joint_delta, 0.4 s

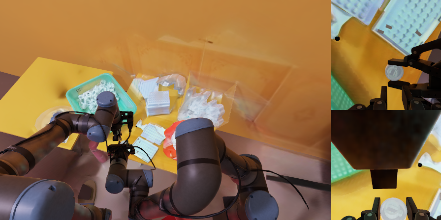R joints -1 -129 -111 -24 33 83, 369 183 28, 85 2 -53, 3 -100 0, 38. L joints -99 -90 -126 -56 91 79, 378 193 93, -6 0 -100, -100 -4 5, 23. Camera -92 -25 1046, 55 -2 -84, -4 -100 0

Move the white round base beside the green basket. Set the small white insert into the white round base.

R501490500510500502462 L500500500500500500501
